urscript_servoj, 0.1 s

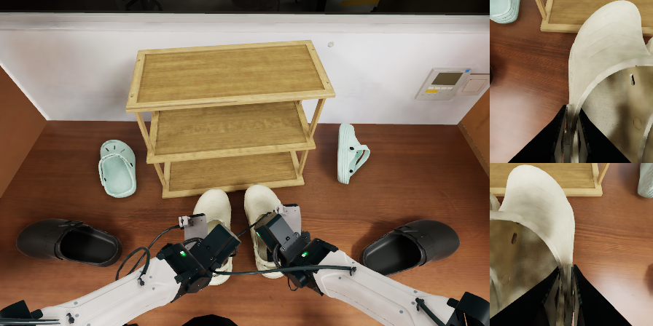R joints 43 79 40 -24 25 33, 270 -88 80, 59 -2 -80, 5 -100 6, 15. L joints -44 74 37 -35 -31 -51, 238 137 77, 56 18 -81, 23 -97 -6, 13. Camera -11 9 786, 59 1 -80, 2 -100 0
servoj([0.7485, 1.3796, 0.7035, -0.4119, 0.4300, 0.5807]) # right
rq_move(213) # right
servoj([-0.7654, 1.2836, 0.6423, -0.6098, -0.5494, -0.8885]) # left
rq_move(218) # left

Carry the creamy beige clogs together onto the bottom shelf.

servoj([0.7476, 1.3758, 0.7008, -0.4034, 0.4350, 0.5795]) # right
rq_move(255) # right
servoj([-0.7708, 1.2883, 0.6483, -0.6076, -0.5641, -0.8956]) # left
rq_move(255) # left
